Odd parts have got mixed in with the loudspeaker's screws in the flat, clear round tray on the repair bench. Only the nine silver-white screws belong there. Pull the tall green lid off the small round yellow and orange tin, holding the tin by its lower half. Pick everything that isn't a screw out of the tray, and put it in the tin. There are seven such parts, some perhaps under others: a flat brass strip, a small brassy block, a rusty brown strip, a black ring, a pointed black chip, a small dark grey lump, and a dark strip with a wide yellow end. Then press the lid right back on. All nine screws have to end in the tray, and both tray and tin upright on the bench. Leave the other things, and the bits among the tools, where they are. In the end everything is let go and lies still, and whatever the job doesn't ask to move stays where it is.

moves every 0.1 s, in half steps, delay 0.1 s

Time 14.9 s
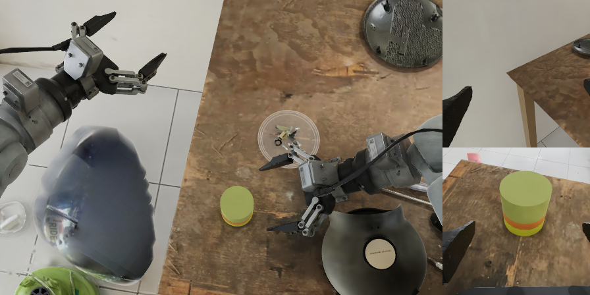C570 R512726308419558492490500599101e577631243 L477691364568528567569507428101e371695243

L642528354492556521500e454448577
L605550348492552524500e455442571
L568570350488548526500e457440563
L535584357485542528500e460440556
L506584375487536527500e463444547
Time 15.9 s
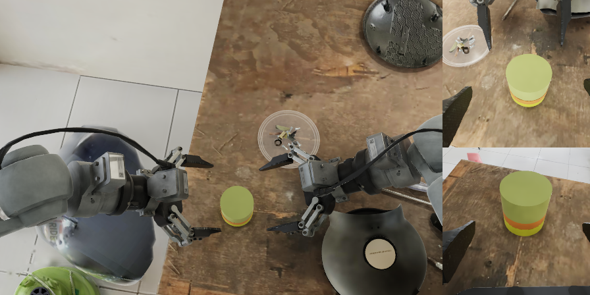C570 R512726308419558492490500599101e577631243 L497720306576564509511500401101e354672266

L500502496
hold
hold
hold
R485514498500500500485 L514512503500500500483
R471528495500500500485 L523524507500500500483
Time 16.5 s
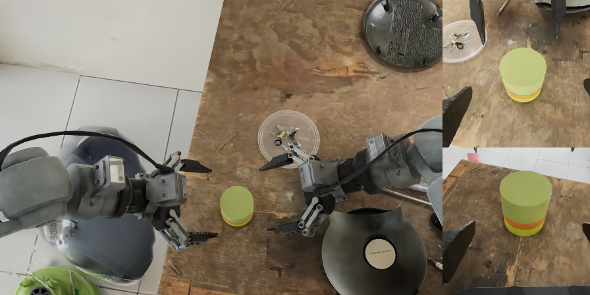C570 R512727308419558492490499600099e577631244 L498721306576564508511500401099e354671267

R465530489498498501489 L523530507500500500488
R481516493e487488525 L510520505e509484522
R483512496500500500483e487480525 L509516504498500501486e507478526
R487512499499500498483 L509516506502500503486
R483510496498500501488 L510514505501500502490
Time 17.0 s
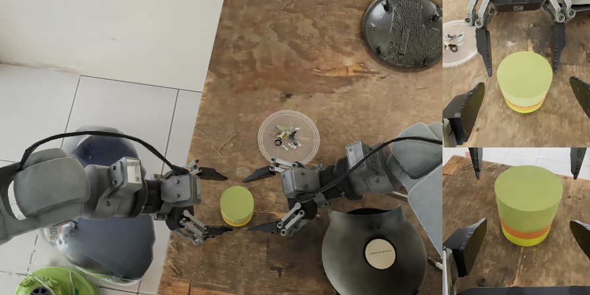C570 R505733307419558491489500599073e574631248 L503726307576564508511500401073e358670271

R486508500 L510512501
R489508498 L508510505e506484517
R489506498e492490514 L507508503e504480521
R491506496e491488515 L504508502
R493504500 L504508502
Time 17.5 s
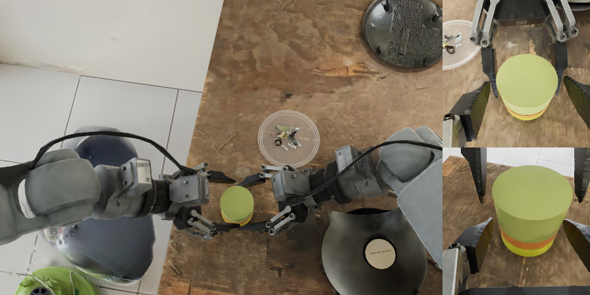C570 R502735306418557492490500600070e573631250 L505727307576564508510500401071e360669274

R494502502 L506508501
R492502503 L504506502e503484517
R496500500500500500472 L502504503500500500473e502484515
R497500499500500500472 L498504504501500502473
R500500500500500500481 L498504504500498500481
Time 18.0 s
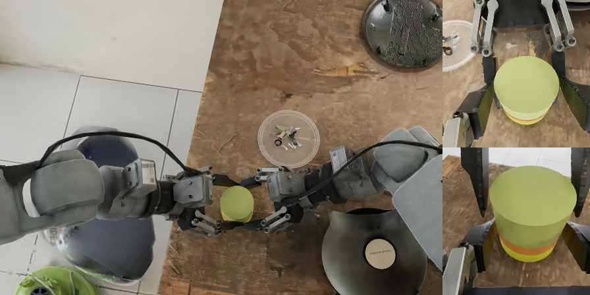C570 R501735306418557492490500599056e572630251 L506728307576564508510500401055e361667276

R500500500500500500487 L498504501500498500489
R500500500500500500487 L498504501500500500489
R500500500500500500487 L498504501500500500489
L497504502
L497504502
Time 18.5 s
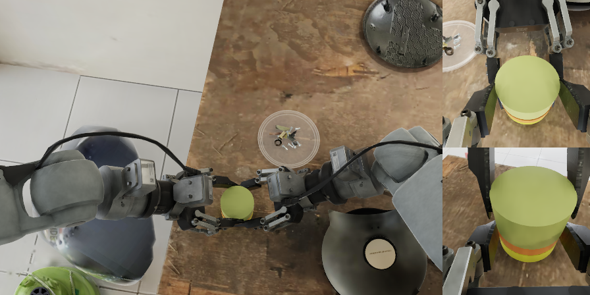C570 R501735306418557492490500599056e572630251 L506728307577564508510500401055e361667276

L498504501
L498504501
L497504502
L497504502
L498504501
L498504501
L497504502
L497504502
L498504501
L498504501
L497504502
L497504502
L498504501
L498504501
L497504502
L497504502
L498504501
L497504502
L497504502
L498504501
L498504501
L497504502
L497504502
L498492501
L498480501
L498460501
L502440503e492462524
R508504502 L507424503e492452529
R506500501 L504430502
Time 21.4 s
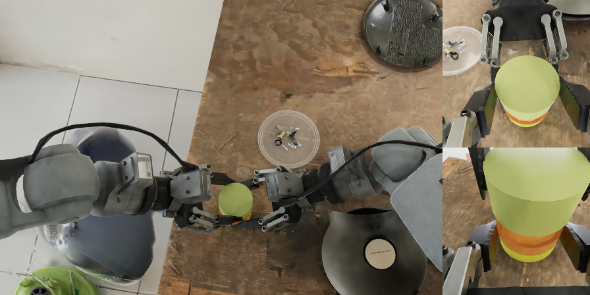C570 R501735306418557491489500599056e572630251 L506720307576564508511499401055e360663278

L497468499
L501486502
hold
hold
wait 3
R498500501500500500518
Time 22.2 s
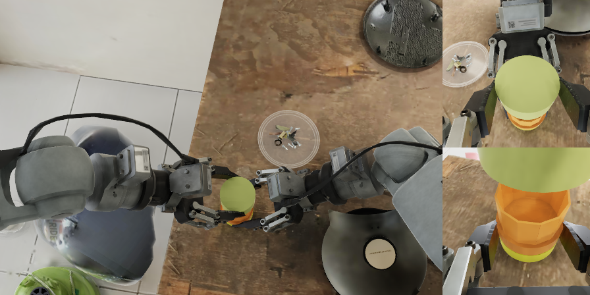C570 R501735306418557492490500599056e572630251 L506714307576564508510500401055e359659280

R498500501500500500518
R500500500500500500515
R500500500500500500505
hold
hold
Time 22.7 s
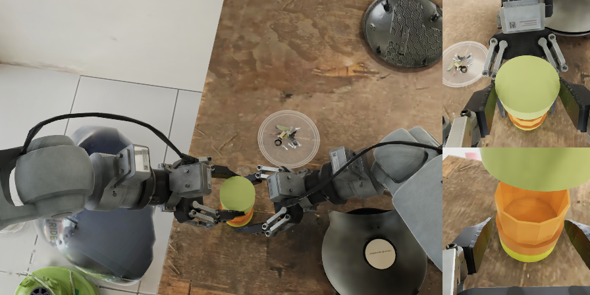C570 R501735306418557492490500599073e573629250 L506714307576564508510500401055e359659280

hold
R508490502
R515482502
R540450508
R562424508
R560418516503502501460
R545426514503500501460
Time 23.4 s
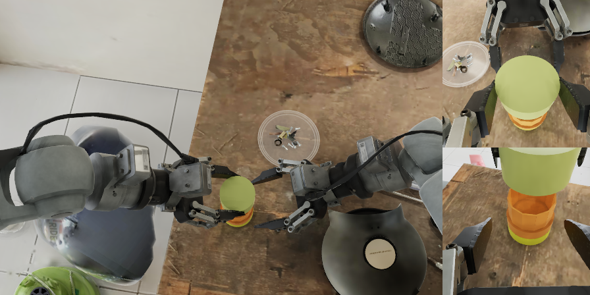C570 R512723307419557491490501599063e576625247 L506714308576564508510500401055e359659280

R521458508503500501467
R504486507502500499486
hold
hold
hold
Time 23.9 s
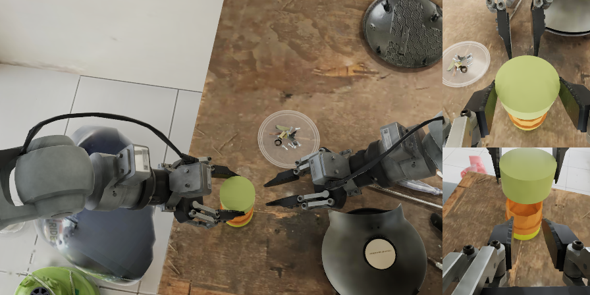C570 R515717308419558492489500599031e578621244 L506714308576564508510500401055e359659280

hold
L500502507e504498502
L504506528498498501490e510498508
L508512557498496501490e521496515
L510516583501494502490e533494522
L509518608501492502490e540490526
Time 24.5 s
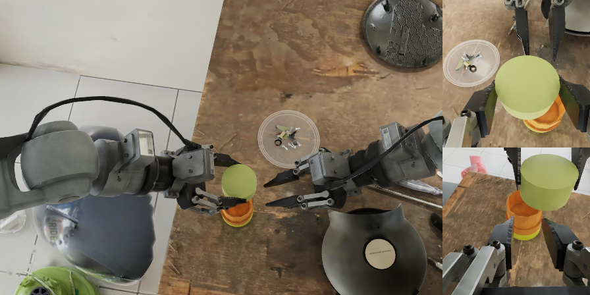C570 R515717308419558491489500599031e578621244 L507716315576564509512499401055e362659282

L509516622498492501490e547488529
L504514637499490503490e553484531
L499508645501488502490e555480531
L497500644502488499490e555478531
L490496637501490502490e556476529
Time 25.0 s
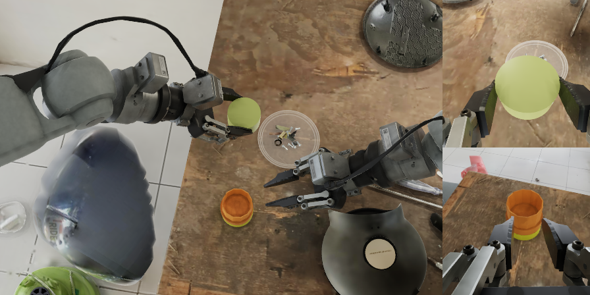C570 R515718308419558491489500599031e578621244 L509718346575565514519499402055e374655290

L483494627501490502490e554476525
L484486617502490499490e552476522
L482486599502492499490e545478519
L484486579501494502490e539480513
L486490556501494502490e530484510
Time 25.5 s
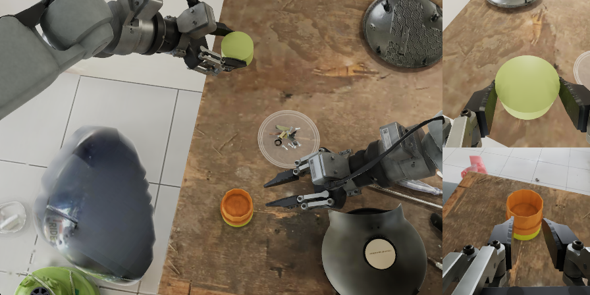C570 R515718308419558491489500599031e578621244 L505714375574565520526500403055e387649295

L491492534e516490506
L496500512e508496502
hold
L502502496
L502502496
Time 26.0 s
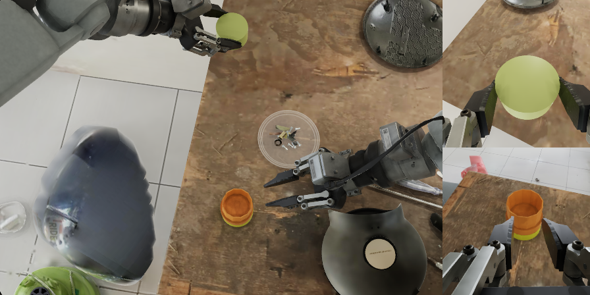C570 R515718308419558491489500599031e577620246 L504713380573564521528500404055e390647296

L502502496
L502502496
L502502496
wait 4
R498502504499500498500e498498504
R487510513494500490500e487490520
R479520527491500478500e475474542
R477524543489500464500e461458558
R487528551491502452500e451446564
R507528560497502443500e440434566
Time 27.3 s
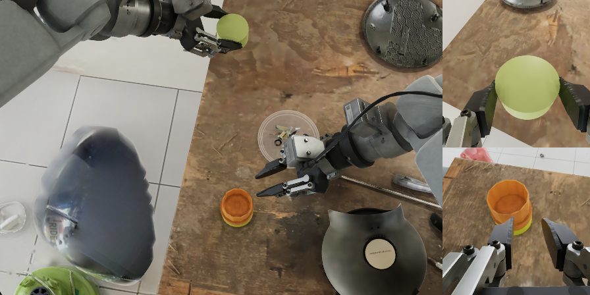C570 R511724316436576487493511599031e569613255 L504713380573564521528500404055e390647296

R532520565503502437500e432426562
R555508572508504434500e428422555
R571490576513504435500e430424542
R578476571516504443500e438434530
R565468558514502455500e452448518
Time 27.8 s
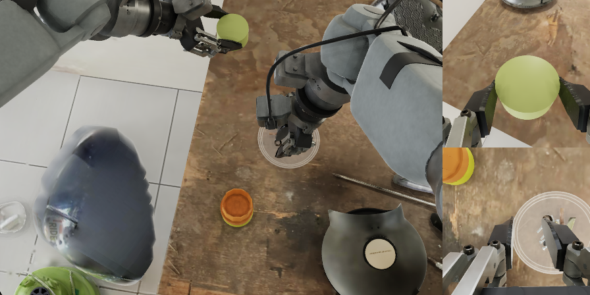C570 R525725335488599496503505600031e554598268 L504713380573564521528500404055e390647296

R543476534509502473500e470468509
R517490513505500490500e488486503
R507500500
hold
hold
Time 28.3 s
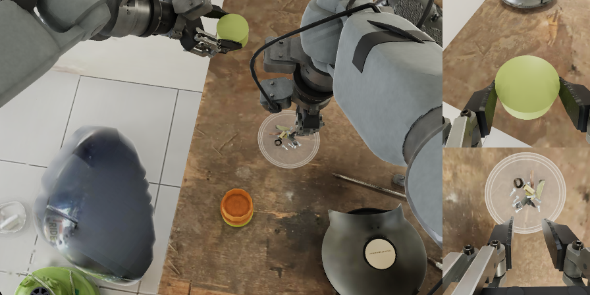C570 R531722339500600500503500600031e547593271 L504713380573564521528500404055e390647296

hold
R481522507e487516513
R441564516500494500500e464546537
R424578510498492501500e457556541
R454548498e476534522
R491512501
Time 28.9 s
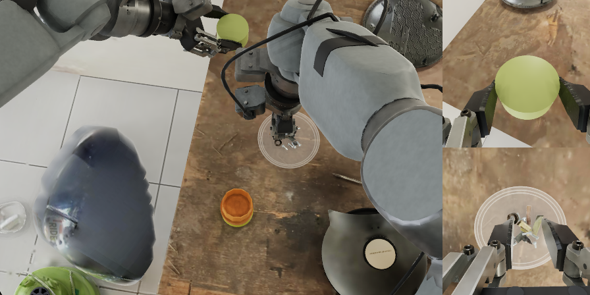C570 R521733341500600500499500600031e543598275 L504713380573564521528500404055e390647296

R500498504
hold
hold
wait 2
R498506501500500500480
R498512501500500500480
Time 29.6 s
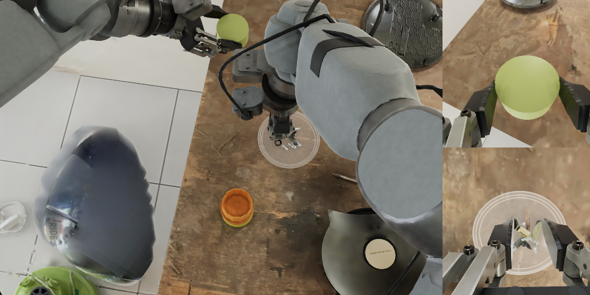C570 R521733341500600500500500600025e542599276 L504713380573564521528500404055e390647296

R497510499498500501486
R496510498
R497510499
R498512497
R497512499
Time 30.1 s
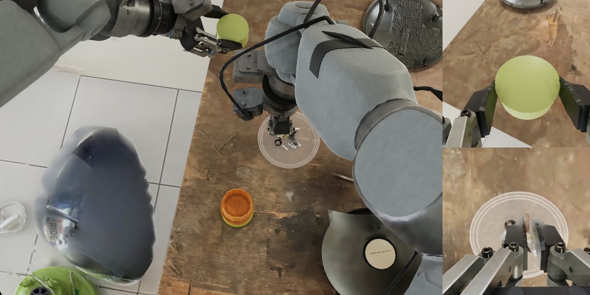C570 R521735341500600500500500600011e542601276 L504713380573564521528500404055e390647296

R497512499
R497510499
R498506497
R497504499
R496504498
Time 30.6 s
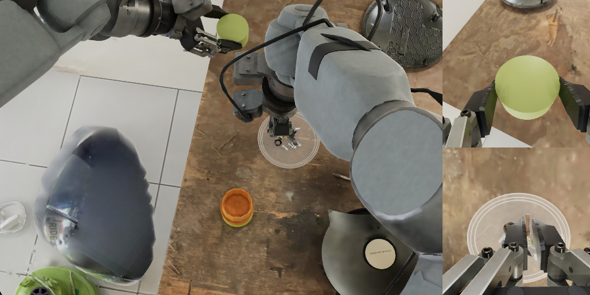C570 R521737341500600500500500600011e542602277 L504713380573564521528500404055e390647296

R498504497
R498502497
R498502497
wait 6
R500502500500500500495
R500502500500500500495
R500502500500500500494
R500500500500500500495
hold
hold
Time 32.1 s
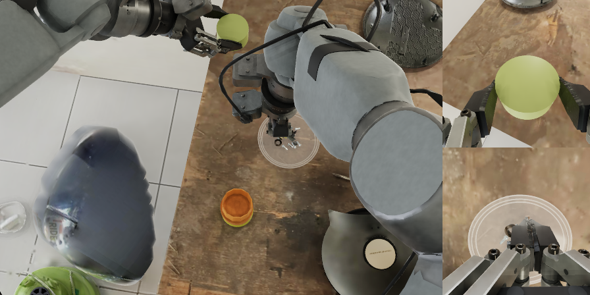C570 R521737341500600500500500600004e542601276 L504713380573564521528500404055e390647296

hold
R500482500500500500504
R500464500
R517446497
R534440490
R543438485
R541438483
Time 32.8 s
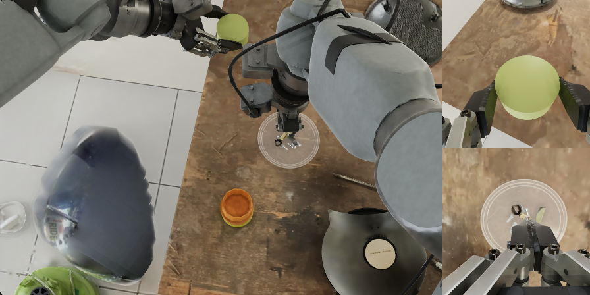C570 R526725339500600499500501600004e545595273 L504713380573564521528500404055e390647296

R522462491
R508486497
hold
hold
hold
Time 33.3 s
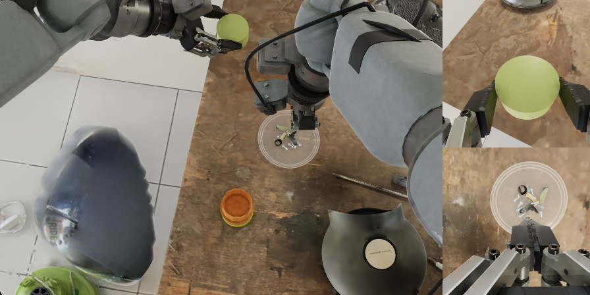C570 R529721338500600500500500600004e547589269 L504713380573564521528500404055e390647296

hold
R488500496e497494499
R453500482502502503500e489480498
R412500461505506508500e479460497
R395500431503508508500e470446493
R403500403498510504500e466442491
R427502388496512498500e464440487
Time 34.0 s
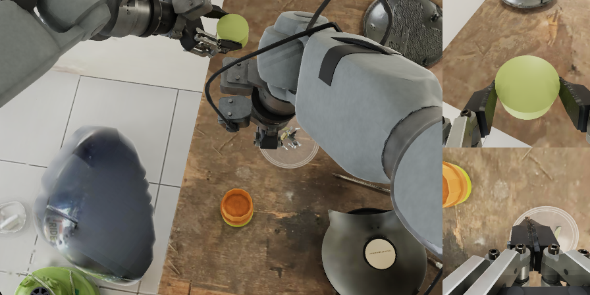C570 R509720327495600503508497600004e543581268 L504713380573564521528500404055e390647296

R455502384493512493500e467444485
R479502395492510491500e473456487
R494500430496506493500e484472489
R500500469e494486494
R500500493
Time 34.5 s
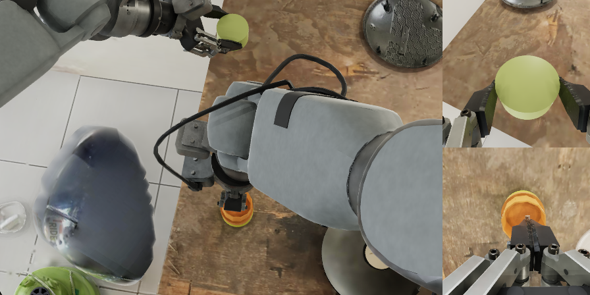C570 R503721307500600499516501599004e537572266 L504713380573564521528500404055e390647296

hold
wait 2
R503512501
R504526500
R502534496
R501534497
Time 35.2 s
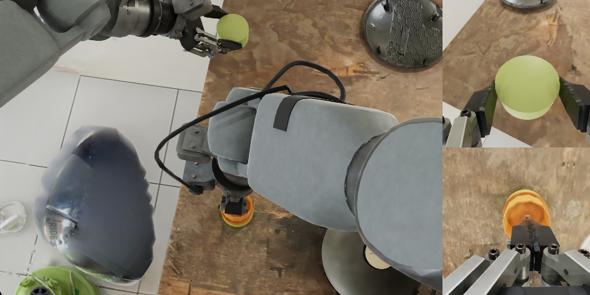C570 R503725307500600500516500599004e537573267 L504713380573564521528500404055e390647296

R500520500500498500514
R500508500500500500508
R499502503500500500505
hold
hold
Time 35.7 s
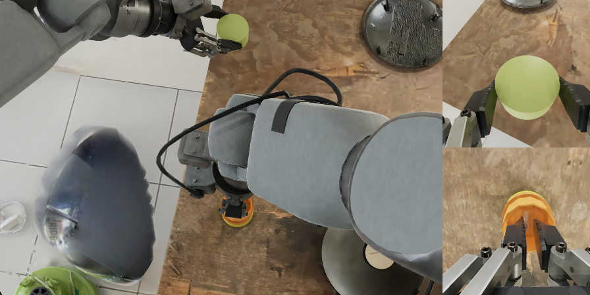C570 R503727307500600500516500599013e537575268 L504713380573564521528500404055e390647296

hold
R499486498
R500468500
R499454503503500501513
R499448503503500501513
R497468499500500500510
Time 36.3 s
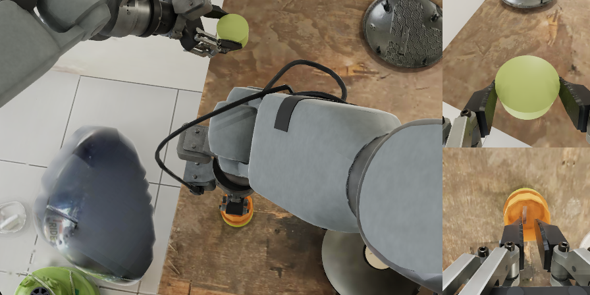C570 R503719306500600500516500599023e537571266 L504713380573564521528500404055e390647296

R499488503
hold
hold
hold
R501502509e501504502
R505508530501502502500e504516510
